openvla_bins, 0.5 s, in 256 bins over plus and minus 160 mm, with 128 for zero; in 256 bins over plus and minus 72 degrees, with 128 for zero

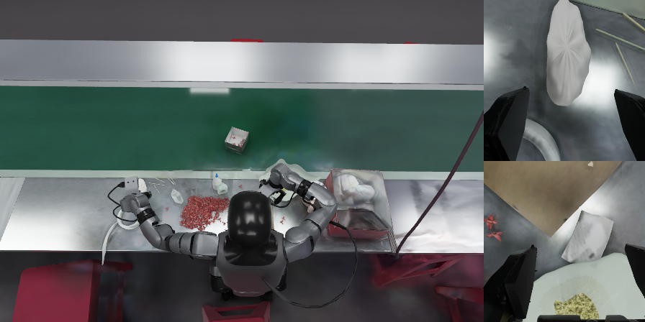R 109 148 1180, -18 61 78, -70 -63 34, 73. L -422 145 1198, -12 -5 99, 97 -20 10, 68. Camera 1167, 1 -47 -88

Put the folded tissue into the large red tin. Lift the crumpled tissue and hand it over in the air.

127 127 140 132 126 115 233 129 128 128 128 128 128 216
